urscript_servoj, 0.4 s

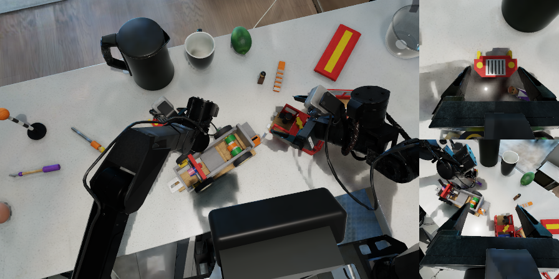R joints 18 93 -29 -42 19 -20, 353 -163 215, 59 57 -57, 70 -72 0, 94. L joints -36 144 -92 2 52 -55, 461 130 29, 58 41 -71, 56 -83 -2, 94. Camera 169 52 816, 26 -5 -96, -18 -98 0
servoj([0.3142, 1.6181, -0.4976, -0.7410, 0.3253, -0.3480]) # right
rq_move(17) # right
servoj([-0.6306, 2.5048, -1.6132, 0.0286, 0.9047, -0.9660]) # left
rq_move(17) # left

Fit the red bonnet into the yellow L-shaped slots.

servoj([-0.6170, 2.5156, -1.6178, -0.0066, 0.8925, -0.9475]) # left
rq_move(121) # left
